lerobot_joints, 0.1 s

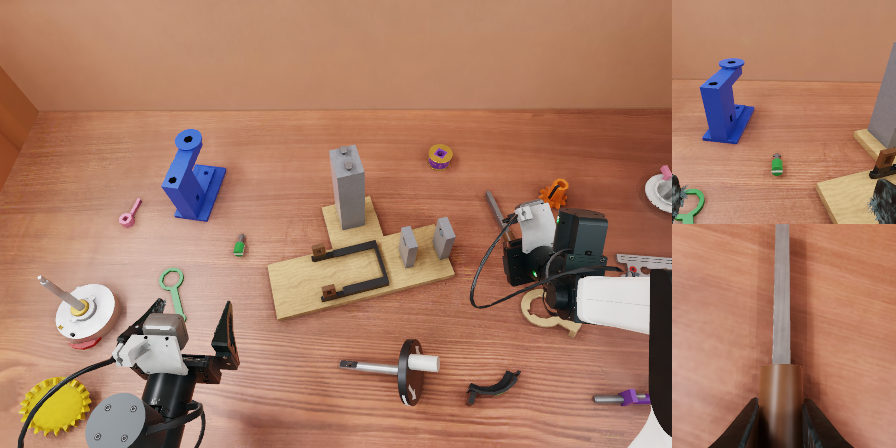R joints -4 112 45 20 -13 -15, 432 -243 14, 68 17 -72, 27 -96 3, 19. L joints -1 2 0 -6 1 0, 242 249 175, 99 -1 -14, -1 -100 0, 92. Camera 54 8 754, 49 8 -87, 5 -100 -6
{"right_j1.pos": -3.6, "right_j2.pos": 112.4, "right_j3.pos": 44.7, "right_j4.pos": 20.0, "right_j5.pos": -12.9, "right_j6.pos": -15.5, "right_grip.pos": 20, "left_j1.pos": -0.6, "left_j2.pos": 2.2, "left_j3.pos": 0.0, "left_j4.pos": -6.2, "left_j5.pos": 0.7, "left_j6.pos": 0.4, "left_grip.pos": 100}

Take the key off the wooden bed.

{"right_j1.pos": -3.7, "right_j2.pos": 112.2, "right_j3.pos": 44.7, "right_j4.pos": 20.2, "right_j5.pos": -12.9, "right_j6.pos": -15.5, "right_grip.pos": 0, "left_j1.pos": -0.6, "left_j2.pos": 2.2, "left_j3.pos": 0.0, "left_j4.pos": -6.2, "left_j5.pos": 0.7, "left_j6.pos": 0.4, "left_grip.pos": 100}
